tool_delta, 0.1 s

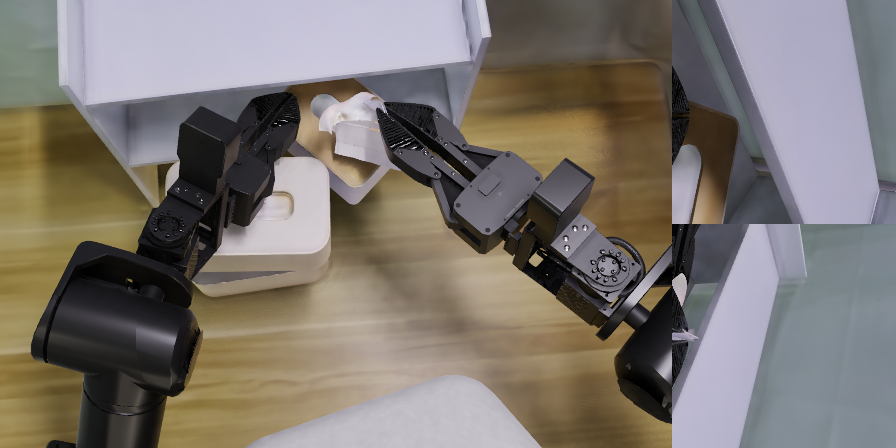R 50 760 320, -70 14 70, 70 0 71, 3. L -54 861 377, 42 41 81, 89 1 -46, 0. Camera 1124, 0 96 26, 100 0 0

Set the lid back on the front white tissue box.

R492491487499500501497 L500500500500500500500
